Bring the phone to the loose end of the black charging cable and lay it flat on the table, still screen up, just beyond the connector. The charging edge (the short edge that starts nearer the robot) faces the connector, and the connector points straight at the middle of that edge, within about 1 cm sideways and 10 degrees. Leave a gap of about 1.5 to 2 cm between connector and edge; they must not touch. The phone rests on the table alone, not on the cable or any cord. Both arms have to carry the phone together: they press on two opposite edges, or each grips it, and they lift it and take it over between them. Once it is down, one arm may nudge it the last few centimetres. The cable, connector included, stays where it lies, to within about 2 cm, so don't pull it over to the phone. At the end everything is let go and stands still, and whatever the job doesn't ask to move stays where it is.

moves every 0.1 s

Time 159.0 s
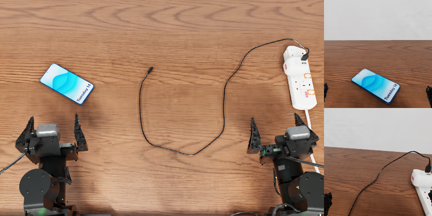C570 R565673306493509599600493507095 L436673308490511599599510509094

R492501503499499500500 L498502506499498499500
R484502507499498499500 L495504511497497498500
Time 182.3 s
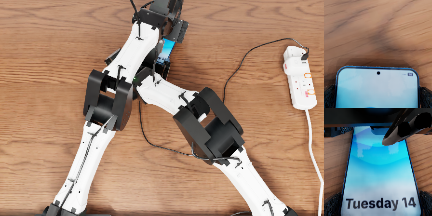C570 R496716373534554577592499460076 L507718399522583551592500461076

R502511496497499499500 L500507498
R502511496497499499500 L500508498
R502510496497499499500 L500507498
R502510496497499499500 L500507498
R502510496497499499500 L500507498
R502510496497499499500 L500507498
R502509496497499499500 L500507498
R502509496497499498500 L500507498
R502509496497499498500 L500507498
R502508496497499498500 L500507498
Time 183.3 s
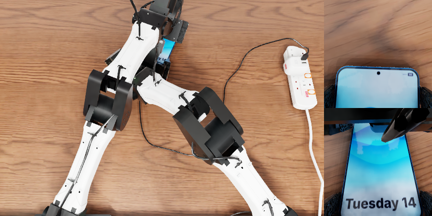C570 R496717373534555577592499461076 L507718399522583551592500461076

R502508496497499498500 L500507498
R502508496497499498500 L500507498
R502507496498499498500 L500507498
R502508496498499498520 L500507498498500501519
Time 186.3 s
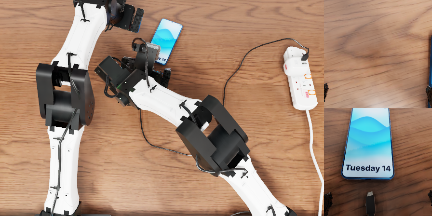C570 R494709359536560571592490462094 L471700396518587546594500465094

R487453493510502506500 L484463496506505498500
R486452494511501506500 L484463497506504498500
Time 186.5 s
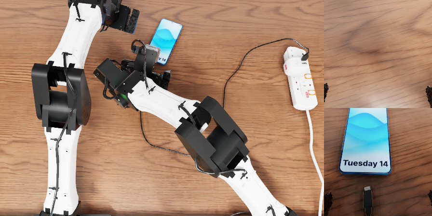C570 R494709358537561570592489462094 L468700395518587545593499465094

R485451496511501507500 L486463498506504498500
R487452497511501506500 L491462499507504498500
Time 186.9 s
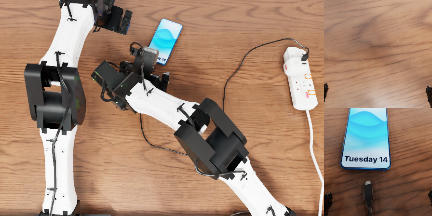C570 R493709356537561570592489462094 L463700394518588545593499464094

R488454499511500506500 L494463500507504497500
R488454499511500505500 L494462500508503498500
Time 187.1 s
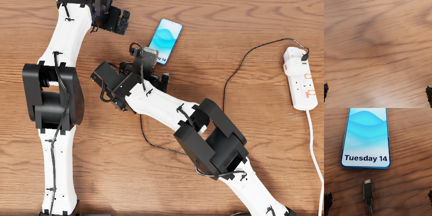C570 R493708356537561570592489462094 L462700394518588544593499464094

R488454499511500505500 L494462500508503498500
R489456499511500505500 L497462501508503498500
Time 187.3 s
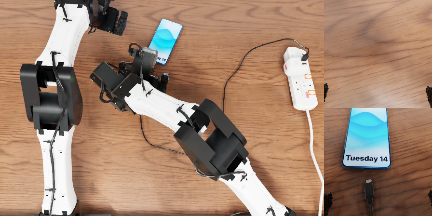C570 R493708355537560571592489462094 L461700394518588544593499464094

R489457500510501505500 L500462502508503498500
R490457500510501505500 L502463502508503498500
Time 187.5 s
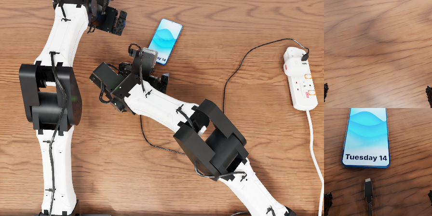C570 R493708355537560571592488462094 L460700394518588545593499464094

R489456502510501506500 L503463502507503498500
R488456503511500507500 L503462502507503497500
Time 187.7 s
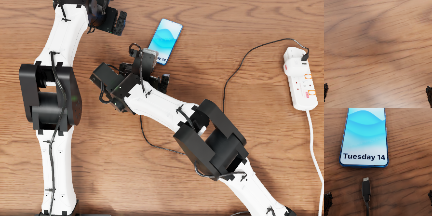C570 R493708355538560570591487461094 L460700394518588545593499464094

R487456503511500507500 L503462502508503497500
R487456503511500506500 L503462503508503498500
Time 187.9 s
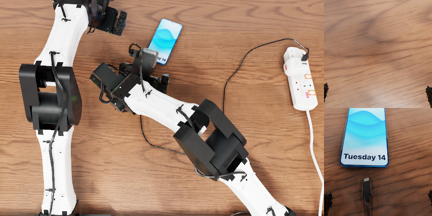C570 R493708355538560570591488461094 L460700394518588544593499464094

R488456503511500506500 L502462502508503498500
R488456503511500506500 L502462502508503498500
R488456503511500506500 L502462502508503498500
R488456503511500506500 L502462502508503498500
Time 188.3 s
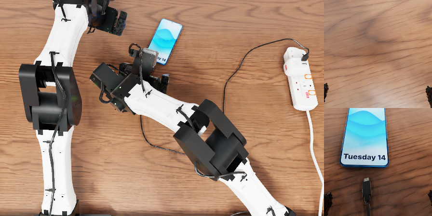C570 R493708355538560570591488461094 L460700394518588544593499464094

R488456503511500506500 L502463502507503498500
R488456503511500506500 L502466503507502498500
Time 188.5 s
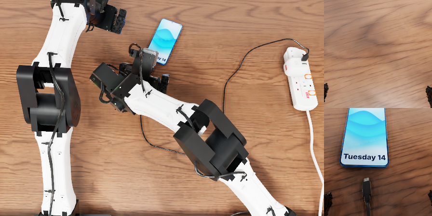C570 R493708355538560571591488461094 L460696394520586547593499462094

R488456503511500506500 L502475502505502498500
R489460502510500506500 L501483502503501499500
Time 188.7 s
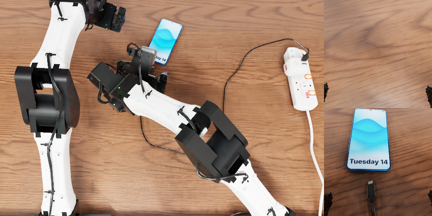C570 R492704355537558572592490461094 L461694394520586548593499462094

R493470502507500505500 L501485502503501499500
R497484502504501503500 L501485502503501499500
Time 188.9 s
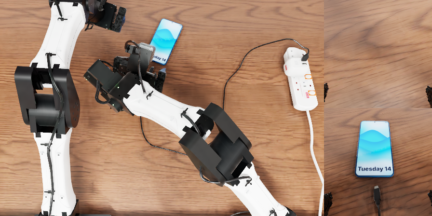C570 R490698355535556576592495461094 L461694394521586548592499462094

R499495501 L501485502503501499500
R499497501 L500485502503501499500
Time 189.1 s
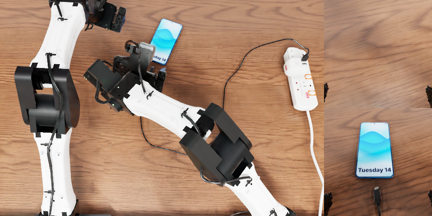C570 R490698355535555576592496461094 L461694394521586548592499462094

R499497501 L500485502503500499500
R499498501 L500485502503500499500
R499498501 L501485502503500499500
R499498501 L501486502503500499500
R499498501 L501486502503500499500
R499498501 L501486502
R499498501 L501486502
R499498501 L501486502503500499500
R499498501 L501486502
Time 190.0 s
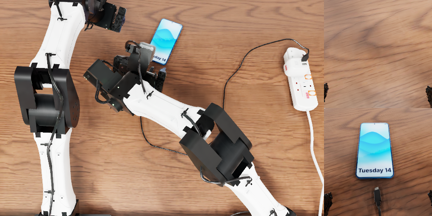C570 R490697355535555576592497460094 L461694394521586548592499462094

R499498501 L501486502
L501486502
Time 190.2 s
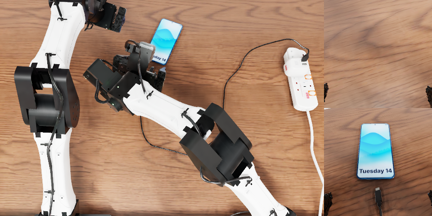C570 R490697356535555576592497460094 L461694394521585548592499462094

L501485502503500499500
L501486502
L501486502
L501486502
L501486502
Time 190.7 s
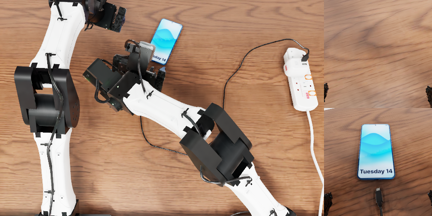C570 R490697356534555576592497460094 L461694394521585548592499462094

L501486502
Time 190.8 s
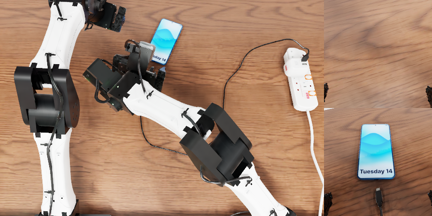C570 R490697356535555576592497460094 L461694394521585548592499462094

done
